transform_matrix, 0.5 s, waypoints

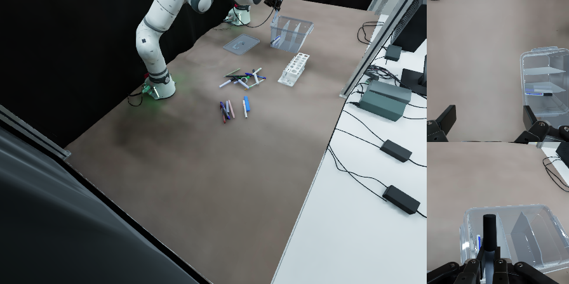R 379 282 265, 28 62 -73, 96 -19 20, 15. L 550 524 478, -1 7 -100, -7 -99 -7, 88. Camera 854 -1146 862, -34 44 -83, 83 55 -6
right matrix: 0.017 0.960 0.279 0.379 0.761 -0.194 0.619 0.282 0.648 0.202 -0.734 0.265; gripper: 0.015
left matrix: 0.997 -0.074 -0.011 0.550 -0.073 -0.995 0.070 0.524 -0.016 -0.069 -0.997 0.478; gripper: 0.088

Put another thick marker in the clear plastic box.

right matrix: -0.021 0.956 0.294 0.404 0.745 -0.181 0.641 0.336 0.666 0.233 -0.709 0.232; gripper: 0.000
